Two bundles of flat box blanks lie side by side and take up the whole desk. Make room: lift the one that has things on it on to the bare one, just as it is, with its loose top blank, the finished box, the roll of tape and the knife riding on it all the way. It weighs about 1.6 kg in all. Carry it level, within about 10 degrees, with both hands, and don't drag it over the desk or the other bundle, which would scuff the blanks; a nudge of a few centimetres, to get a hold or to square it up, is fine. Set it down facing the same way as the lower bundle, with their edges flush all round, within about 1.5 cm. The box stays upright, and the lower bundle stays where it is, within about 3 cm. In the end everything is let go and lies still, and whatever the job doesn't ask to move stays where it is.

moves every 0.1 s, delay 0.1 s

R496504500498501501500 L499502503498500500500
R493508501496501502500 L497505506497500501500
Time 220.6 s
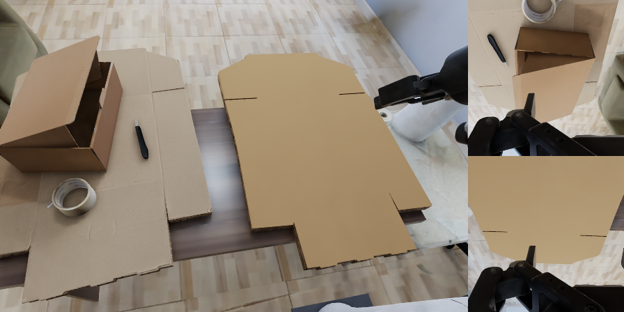C558 R585581334495588547402503483088e592538185 L406583303494587549402503482088e444539158

R486516501492503503500 L495509511494499502500
R479522501489504505500 L492510517491498503500
R475525501486505505500 L488510522490498503500
R474526502485505506500 L485510525489497504500
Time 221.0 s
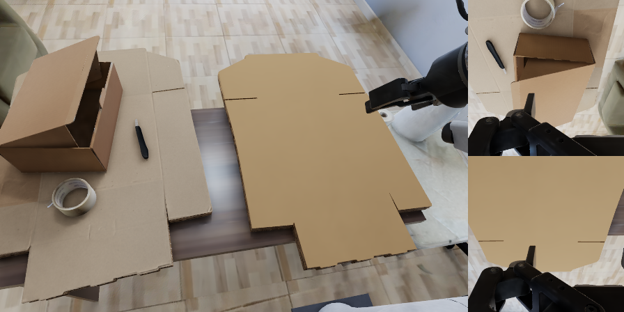C558 R582586334493591542401499485088e592535187 L406587305494589544402502482088e443536161

R474524502485506506500 L483510528489497503500
R475521503485506506500 L483511529489497503500
R475519504485506506500 L482510530489496503500
R475519504486506506500 L482510531489496503500
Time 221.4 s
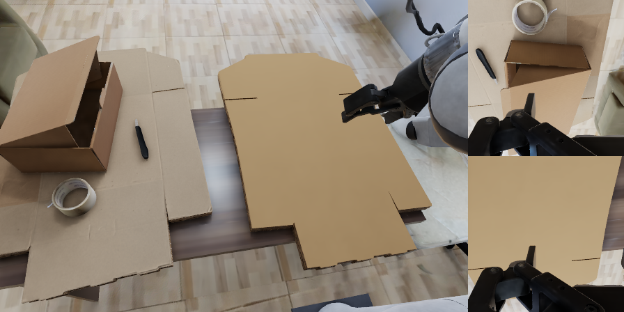C558 R574596334489595528401491492088e592528196 L402592312491594534402498481088e441525175

R474519504486507506500 L481510532490496502500
R474519503486507506500 L480510532491496501500
R474518503485507506500 L478511533491496501500
R474518503485507506500 L477511534492496501500
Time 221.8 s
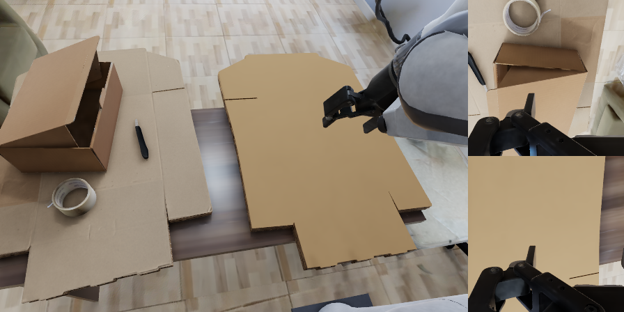C558 R569603334485597518401485499088e592523204 L398595318490596526402496479088e439518187

R474518503486508506500 L477511535492496500500
R474519503486508506500 L476511536493496500500
R474519503486508506500 L475511538493496499500
R474519503486508507500 L474512538494496498500
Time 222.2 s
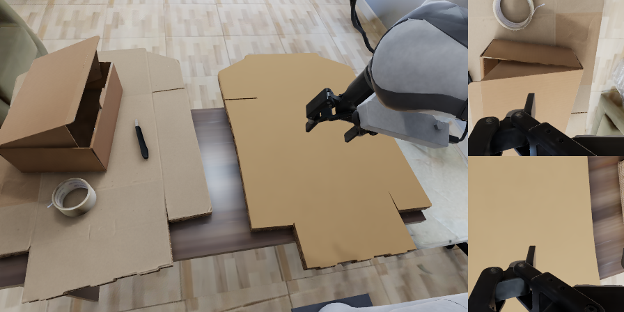C558 R562611334480598506403479509088e591517215 L392600328490598518403495477088e435513204

R473519503486509507500 L474512539495496497500
R473519504486509507500 L474513540495496496500
R473519504486509506500 L475513542496496495500
R474519504486510506500 L475513543497497494500
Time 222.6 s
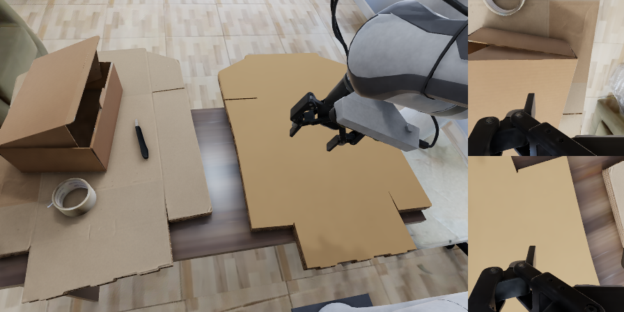C558 R555618334473596496405474520088e589514225 L385605337492599514404496473088e431512219

R473519504486510507500 L475514544498498493500
R473519505486510507500 L474514544499498492500
R473519505486511507500 L473515544500498492500
R474519505486511507500 L472515544500498492500
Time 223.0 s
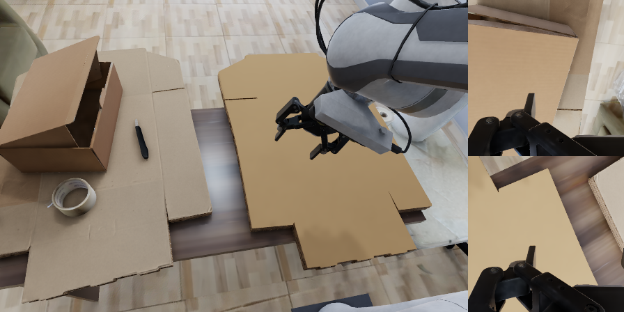C558 R548625334466593487410472533088e587512236 L378610349497599513405502469088e427514234

R480512505490508505500 L480510533500499494500
R481513506490508505500 L480510534501499493500
R479513506490509506500 L481510536502499492500
R482509506492508505500 L485506529502500493500
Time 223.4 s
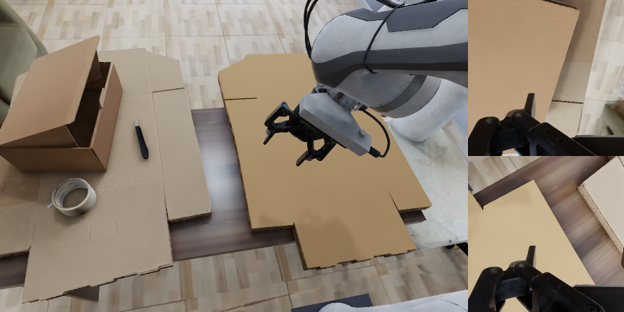C558 R543631334461590481414472542088e586512244 L373614357502599515406507467088e423517244

R481512505491509505500 L482509532502500493500
R479514506490510505500 L481511535503500492500
R482510506492508505500 L485509530503500493500
R481513506491509505500 L482512533504500492500
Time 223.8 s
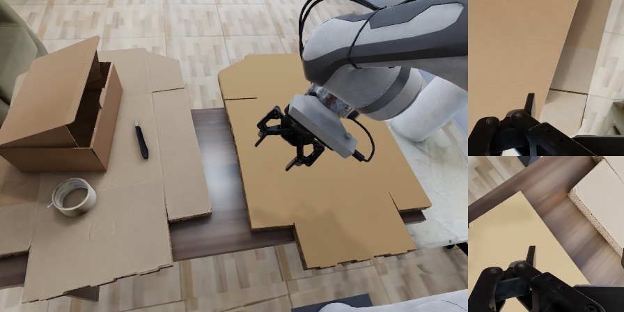C558 R538636334455586476419472552088e584512252 L367618366508598519407514466088e419521254

R479515507490510505500 L482514536505500491500
R482511507492509504500 L486510531504500492500
R481514507491509504500 L484513534505500491500
R479515507491511505500 L484514538506500490500
